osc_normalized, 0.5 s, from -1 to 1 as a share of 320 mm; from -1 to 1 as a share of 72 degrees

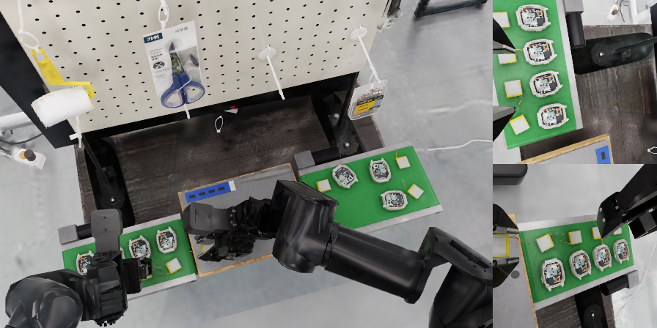R 460 61 156, 8 56 -82, 99 -15 0, 24. L 459 219 171, 42 -6 -91, -14 -99 0, 56. Camera 161 56 1198, 40 -10 -91, -25 -97 0

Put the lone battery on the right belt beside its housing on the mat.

[-0.001, -0.002, -0.076, 0.001, 0.000, 0.007, 0.95, 0.000, 0.000, 0.000, 0.000, 0.000, 0.000, -0.05]
